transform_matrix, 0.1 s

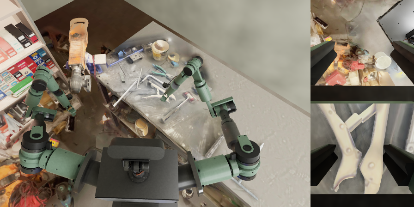R 494 -109 22, 14 30 -94, 90 -45 0, 65. L 339 454 50, -9 -2 -100, -63 -77 7, 75. Camera -161 -46 1072, 49 0 -87, 3 -100 2
right matrix: 0.422 0.895 0.144 0.494 0.845 -0.445 0.297 -0.109 0.330 -0.004 -0.944 0.022; gripper: 0.065
left matrix: 0.772 -0.630 -0.090 0.339 -0.634 -0.773 -0.023 0.454 -0.055 0.075 -0.996 0.050; gripper: 0.075

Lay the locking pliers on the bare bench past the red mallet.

right matrix: 0.368 0.921 0.128 0.479 0.869 -0.390 0.304 -0.129 0.330 -0.001 -0.944 0.063; gripper: 0.048
